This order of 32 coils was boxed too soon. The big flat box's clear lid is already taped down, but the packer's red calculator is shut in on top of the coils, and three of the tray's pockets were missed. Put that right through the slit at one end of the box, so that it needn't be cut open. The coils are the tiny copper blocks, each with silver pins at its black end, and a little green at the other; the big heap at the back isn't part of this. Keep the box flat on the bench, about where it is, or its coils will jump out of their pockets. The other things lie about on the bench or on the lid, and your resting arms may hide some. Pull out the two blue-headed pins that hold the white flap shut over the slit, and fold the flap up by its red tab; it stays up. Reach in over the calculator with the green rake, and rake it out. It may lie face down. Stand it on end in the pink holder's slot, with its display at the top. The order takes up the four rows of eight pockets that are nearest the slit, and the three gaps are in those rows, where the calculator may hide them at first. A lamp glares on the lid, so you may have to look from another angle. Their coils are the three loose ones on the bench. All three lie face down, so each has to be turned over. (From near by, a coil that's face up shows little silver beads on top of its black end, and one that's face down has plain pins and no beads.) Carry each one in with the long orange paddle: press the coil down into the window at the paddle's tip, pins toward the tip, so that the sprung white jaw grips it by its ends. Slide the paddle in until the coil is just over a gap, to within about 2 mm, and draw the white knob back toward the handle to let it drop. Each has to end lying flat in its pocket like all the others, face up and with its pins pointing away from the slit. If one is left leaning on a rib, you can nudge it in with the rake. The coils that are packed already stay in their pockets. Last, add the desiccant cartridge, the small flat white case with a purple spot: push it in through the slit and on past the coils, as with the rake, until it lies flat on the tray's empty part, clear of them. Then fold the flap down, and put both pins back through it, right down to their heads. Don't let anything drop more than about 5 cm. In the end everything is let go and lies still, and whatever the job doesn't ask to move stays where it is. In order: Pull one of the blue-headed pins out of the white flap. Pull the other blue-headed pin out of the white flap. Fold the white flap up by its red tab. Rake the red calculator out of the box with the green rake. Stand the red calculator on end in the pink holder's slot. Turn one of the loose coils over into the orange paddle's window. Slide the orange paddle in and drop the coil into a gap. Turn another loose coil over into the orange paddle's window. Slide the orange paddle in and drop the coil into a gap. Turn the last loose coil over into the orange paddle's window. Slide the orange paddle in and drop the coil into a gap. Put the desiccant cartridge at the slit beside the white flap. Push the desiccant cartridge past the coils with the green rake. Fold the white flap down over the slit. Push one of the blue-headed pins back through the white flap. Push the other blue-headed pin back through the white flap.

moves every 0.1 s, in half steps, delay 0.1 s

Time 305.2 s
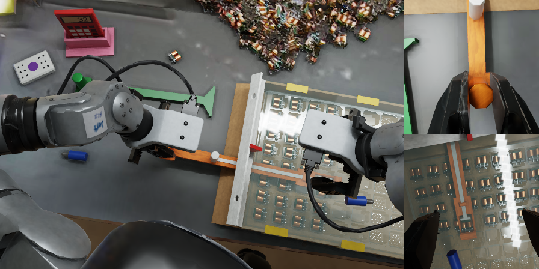C577 R541651279465593510532501595079e566599230 L488663283542590488477497403018e428611276

L501494517505498498490
L501494517505498498490
L501494517506498499490
L499496518506498499490
L499496518508496499490
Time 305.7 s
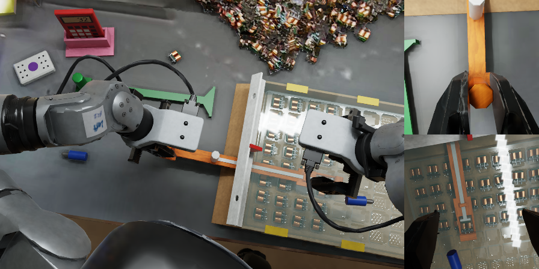C577 R541651279465593510532501595079e566599230 L488663283543590487477497403018e428611276

L501494517508498499490
L501494517508498499490
L501492517508498499490
L501492517508498499490
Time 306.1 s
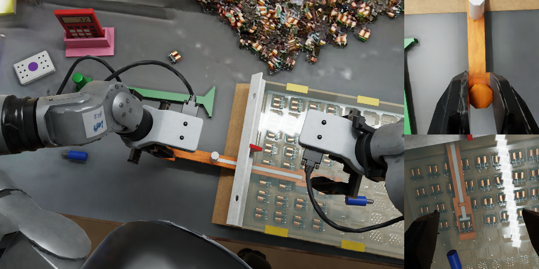C577 R541651279465593510532501595079e566599230 L488663283543590487477497403018e428611276

L502494519506498499490
L503494521506498499490
L503496525508496499490
L503498525508496499490
L502496523508498499490
L502496519506498499490
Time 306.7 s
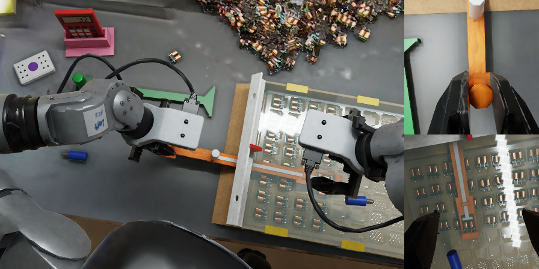C577 R541651279465593510532501595079e566599230 L488663284543590488477498403018e428612276

L500494520506498499490
L500494520506496499490
L500494520508496499490
L500494520508496499490
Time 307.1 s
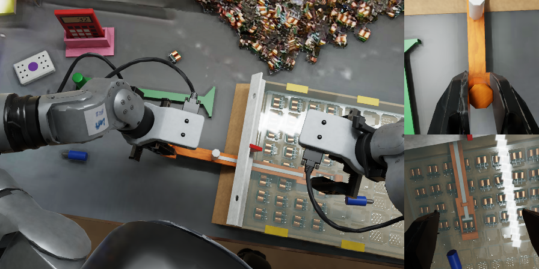C577 R541651279465593510532501595079e566599230 L488663284543590487477497403018e429612276

L501494517506498499490
L501494517506498499490
L499494518506498499490
L499494518508496499490
L501494517508496499490
L501494517508498499490
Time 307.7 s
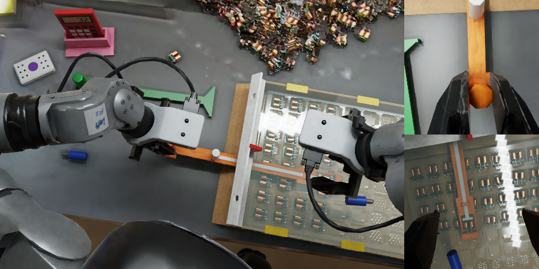C577 R541651279465593510532501595079e566599230 L488663284543590487477497403018e429612276

L501494517506498499490
L500494515506498499490
L499494518506496499490
L499494518506496499490
L501494517506498499490
L501494517506498499490
L499494518506496499490
L499494518506496499490
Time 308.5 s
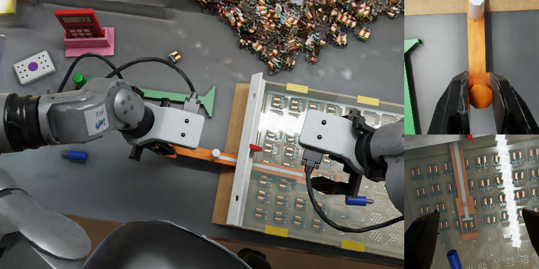C577 R541651279465593510532501595079e566599230 L488663284543590488477498403018e429612276

L499494518506496499490
L501494517506496499490
L499494518506496499490
L499496518506496499490
L499494518506498499490
L499494518506498499490
L499494518508496499490
L499494518508496499490
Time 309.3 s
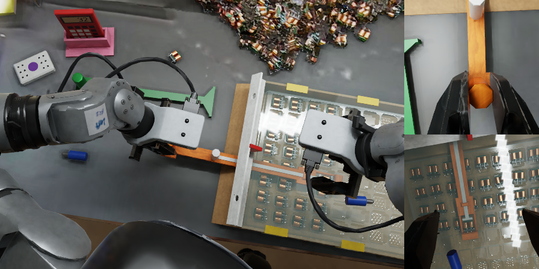C577 R541651279465593510532501595079e566599230 L488663284543590487477497403018e429612276

L501494517506498499490
L501494517506498499490
L501494517506498499490
L501494517506496499490
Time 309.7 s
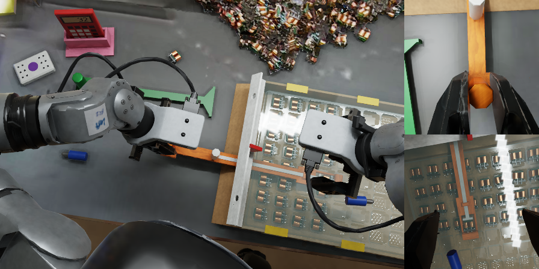C577 R541651279465593510532501595079e566599230 L488663285543590488477498403018e429612276

L501494517506496499490
L501496517506496499490
L499494516506498499490
L499494516506498499490
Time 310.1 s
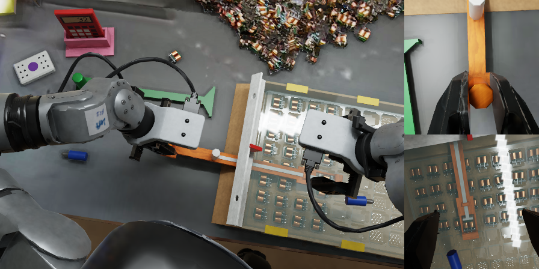C577 R541651279465593510532501595079e566599230 L488663284543590488477498403018e429612276

L499494518506498499490
L501496517506496499490
L501494517508496499490
L501494517508496499490
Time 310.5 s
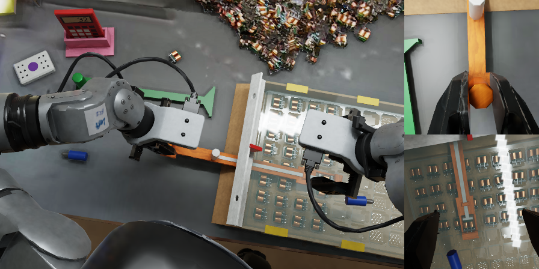C577 R541651279465593510532501595079e566599230 L488663284543590488477497403018e429612276

L500494515506498499490
L499494516506498499490
L499494516506498499490
L499494518506498499490
L501496517505496498490
L501496517506496499490
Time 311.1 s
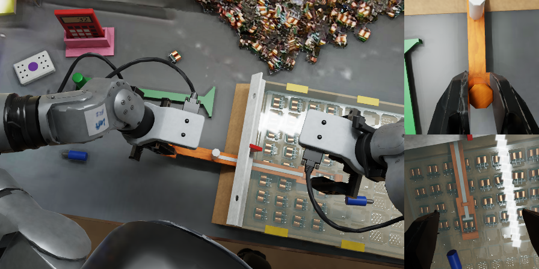C577 R541651279465593510532501595079e566599230 L488663284543590488477498403018e429612276

L501494517506496499490
L500494515506498499490
L500494515506498499490
L500494515506498499490
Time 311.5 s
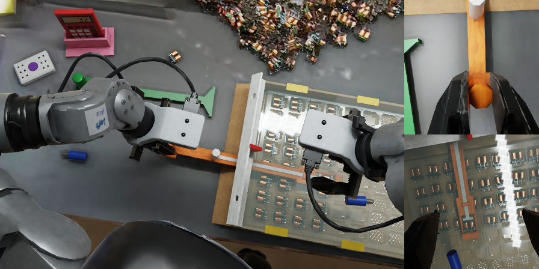C577 R541651279465593510532501595079e566599230 L488663284543590488477498403018e429612276

L500494520506498499490
L502494523506498499490
L501494526508498499490
L502494528508496499490
L502492528508496499490
L502492528506496499490
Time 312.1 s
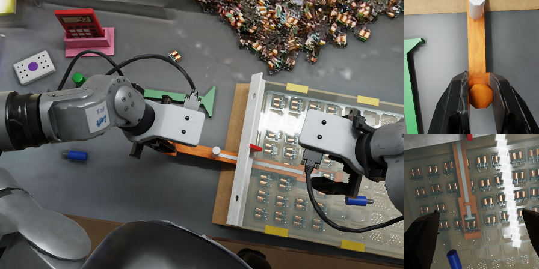C577 R541651279465593510532501595079e566599230 L488663286542590488477498403018e429612277

L503492525508498499490
L504494523507498497490
L503494521507498497490
L502494519508498499490
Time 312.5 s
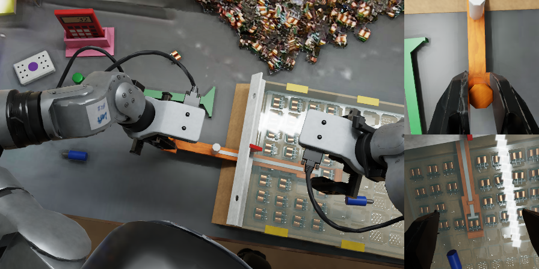C577 R541651279465593510532501595079e566599230 L488663287543590488477498403018e429611277

L501494517506498499490
L501494517506498499490
L501492517508498499490
L502492519508498499490
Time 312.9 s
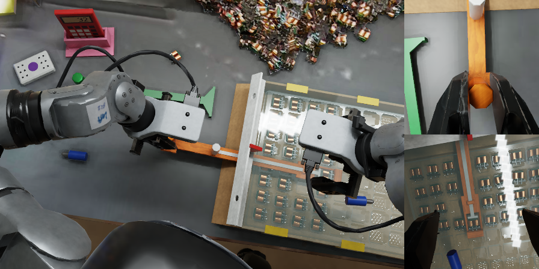C577 R541651279465593510532501595079e566599230 L488663287542590487477497403018e429612277

L502492519508498499490
L502492519508498499490
L502492519508498499490
L502492519508498499490
L502492519508498499490
R470492502503500507460 L502492519508498499490
R443486506505500515460 L502492519508498499490
R421484510507498521460 L503492516505498498490
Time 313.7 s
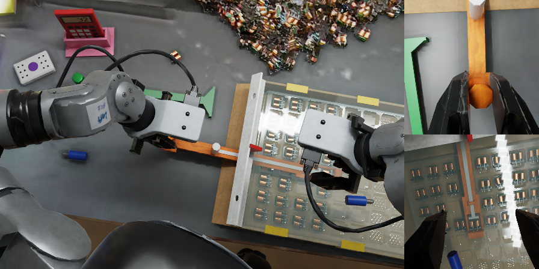C577 R539651279464593511532501595056e566600230 L488663287542590488477498403018e429611277

R415488510506498524461 L501494513
R416498509506498524473 L501496506
R419504510507500525490 L500498504
R449502508507500515500
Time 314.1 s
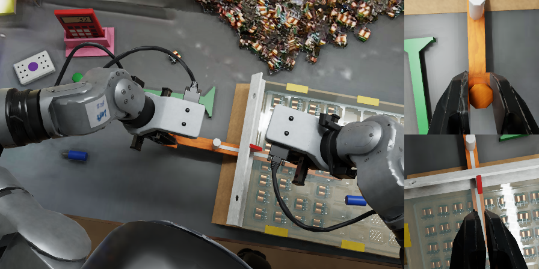C577 R524651281452587514531502595005e564604233 L488662289543590490478500403018e429611277

R455506507507500515500
R455512507506498513500
R450516505505498515500
R470506507504498509500
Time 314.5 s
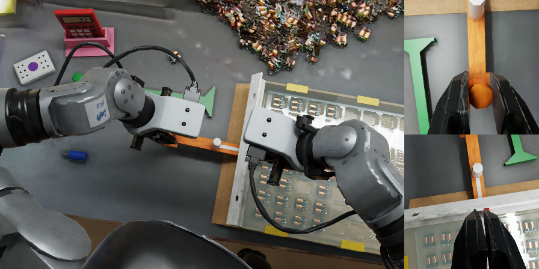C577 R516653282444582516530502595004e562608235 L489662289543590490477500403018e429611277

R480508505504500509500
R480512505504500509500e492526497
R479514503504498509500
R485510507504498505500
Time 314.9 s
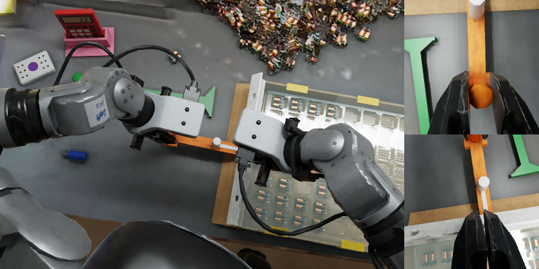C577 R511656282440578517530503595004e561612235 L488662289543590490478500403018e429611277

R488506508506498504500
R486508504504498505500
R486510502504498505500
R486510502
